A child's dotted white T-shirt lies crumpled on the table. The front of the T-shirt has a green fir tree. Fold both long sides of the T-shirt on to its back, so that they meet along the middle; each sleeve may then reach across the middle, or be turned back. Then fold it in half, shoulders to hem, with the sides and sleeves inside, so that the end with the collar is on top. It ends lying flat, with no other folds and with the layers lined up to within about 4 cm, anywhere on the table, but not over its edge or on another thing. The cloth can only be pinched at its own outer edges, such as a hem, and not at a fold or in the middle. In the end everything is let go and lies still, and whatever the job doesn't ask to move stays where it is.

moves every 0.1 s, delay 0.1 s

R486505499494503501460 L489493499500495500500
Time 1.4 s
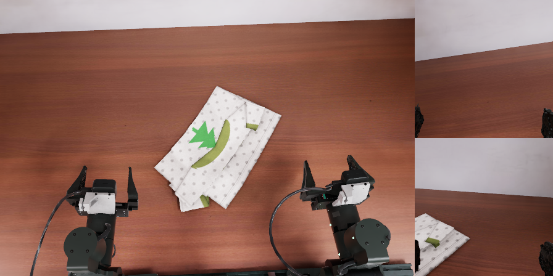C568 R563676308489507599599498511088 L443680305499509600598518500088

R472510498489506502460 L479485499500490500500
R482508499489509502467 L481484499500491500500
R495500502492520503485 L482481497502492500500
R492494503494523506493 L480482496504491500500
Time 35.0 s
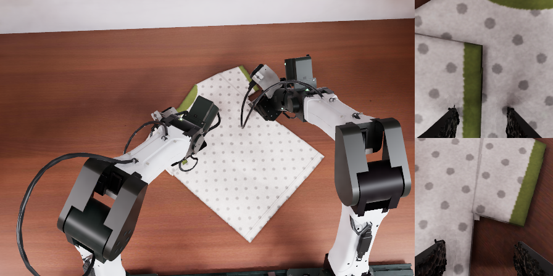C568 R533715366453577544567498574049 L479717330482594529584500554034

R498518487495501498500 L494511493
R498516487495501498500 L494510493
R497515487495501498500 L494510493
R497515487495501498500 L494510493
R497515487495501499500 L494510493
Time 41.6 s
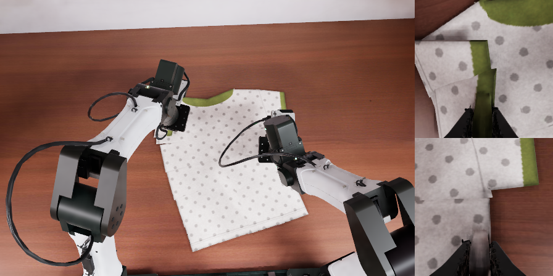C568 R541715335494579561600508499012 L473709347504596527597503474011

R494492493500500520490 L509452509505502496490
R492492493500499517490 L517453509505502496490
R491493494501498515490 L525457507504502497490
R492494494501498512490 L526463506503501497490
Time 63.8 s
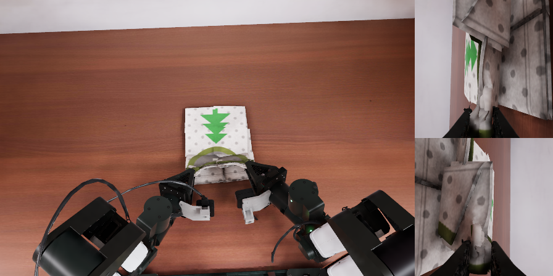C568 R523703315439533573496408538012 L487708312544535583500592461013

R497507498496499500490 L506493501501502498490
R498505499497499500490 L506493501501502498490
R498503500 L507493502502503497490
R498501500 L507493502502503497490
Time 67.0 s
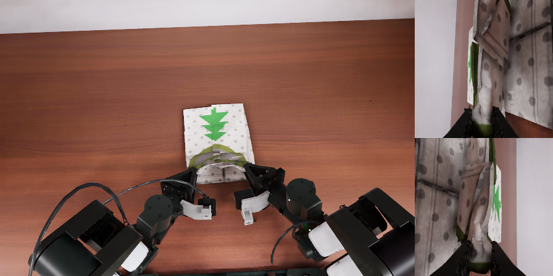C568 R522705314438535571496409542012 L488706312546533582501592462012

hold
hold
R501501500500501500529 L500501500500501500529
R501501500500501500529 L500501500500501500529
R501501501500501500520 L500501499500501500520
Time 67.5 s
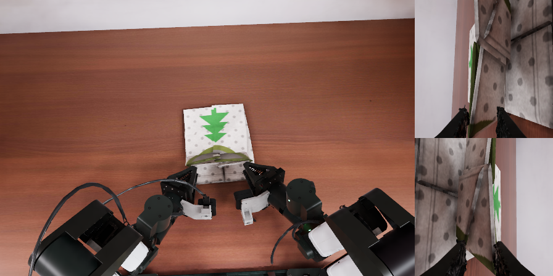C568 R522705314438535570496409542039 L488705312546532582502593463039

R502501500 L500503499
R502502500 L499503499
R501502500 L499503499
R510489499495500500500 L490486497496501500500
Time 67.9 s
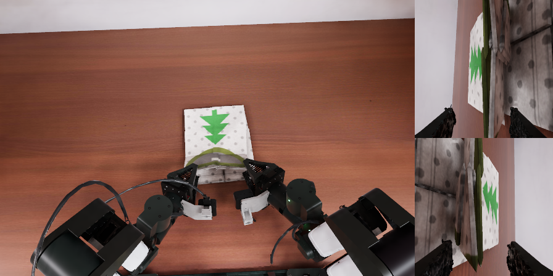C568 R521705314438534571497409541039 L489706312547533582501593462040

R519474498492500500500 L479470496492502499500
R524455505496499504500 L473451502495504492500
R523452511498496507500 L475450509498507488500
R520470507495494505500 L481464508496510490500
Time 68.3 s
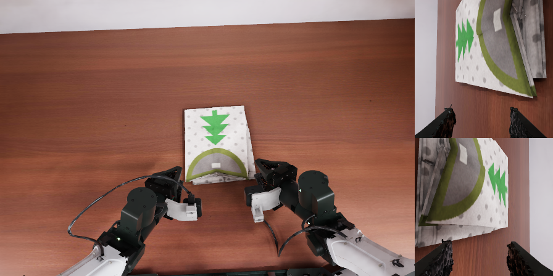C568 R532700314443547568498417556039 L475703311543548577503584446040

R516477502496491504500 L486470504496512492500
R512478502497491503500 L490470503497512493500
R511479502499491503500 L491469504500511494500
R508479503501492503500 L493471505502511495500
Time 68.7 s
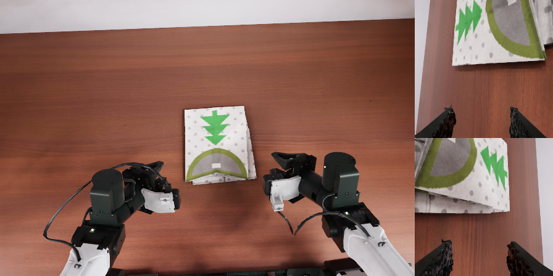C568 R539696315441553561499424565039 L467700311549554568506576435040

R507482501501492502500 L494474505503510496500
R504486501502493501500 L497478504503508498500
R503487501502494501500 L498482503502507498500
R503490501501495501500 L497483504502505499500
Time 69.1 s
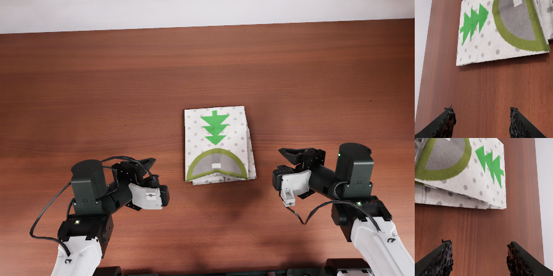C568 R542693316438554558498426567039 L465696311555554564505574433040

R504490501501496501500 L496484505502504499500
R504490502501496501500 L495484506502504499500
R505490501501496501500 L494485506502504499500
R504491502501496501500 L495485505502503499500
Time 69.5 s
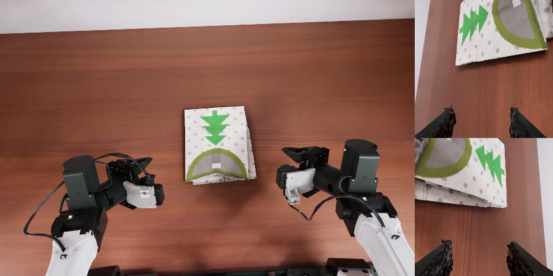C568 R544692316438555556498428569039 L462695311557555561505572431040

R501492501502496501500 L498486505503503500500
R499493501503496501500 L500487505504503500500
R499494500503497501500 L501489505503502500500
R500494500502497501500 L501490504503501500500
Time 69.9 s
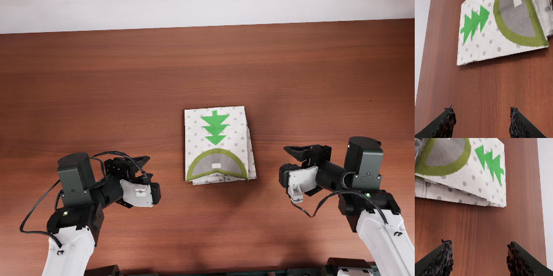C568 R544692316437555555498428569039 L462694311558555560504572431040

R500494500502498501500 L500490504
R499495500 L500490504
R499497500 L500491504
R500497500 L500493502
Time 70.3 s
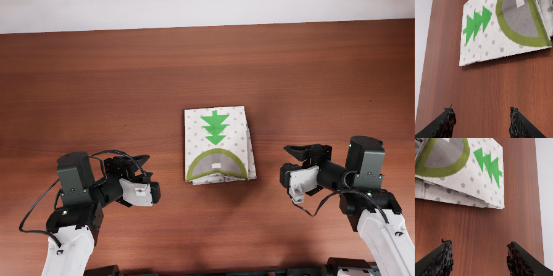C568 R544691316436554555497427568039 L462693312558554561503573432040

R500498501 L500496501
L500498500
hold
hold
hold
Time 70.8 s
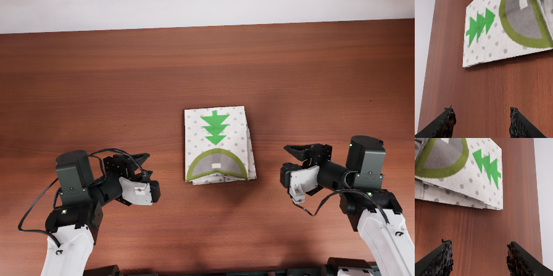C568 R544690316435553555497427568039 L462692313558554561503574432040

hold
hold
hold
hold
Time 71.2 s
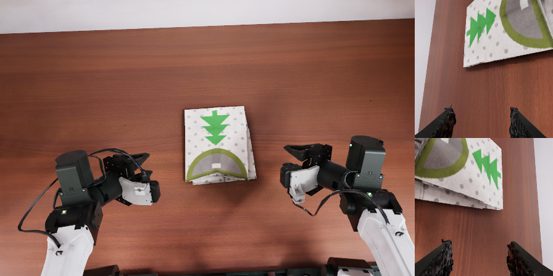C568 R544690316436553555497427568039 L462692313558553561503574433040

hold
hold
hold
hold
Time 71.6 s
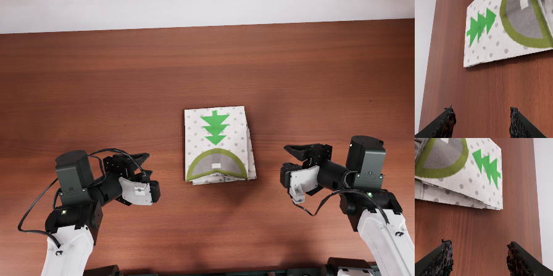C568 R544690316436553555497427568039 L462692313558553561503574433040

hold
hold
hold
hold
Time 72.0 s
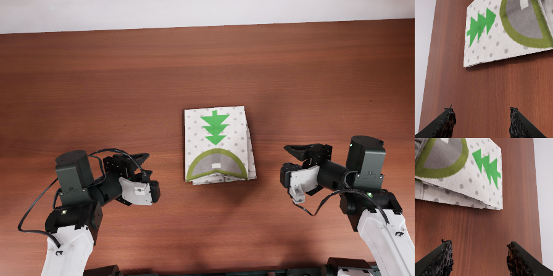C568 R544690316436553555497427568039 L462692313558553561503574433040

done
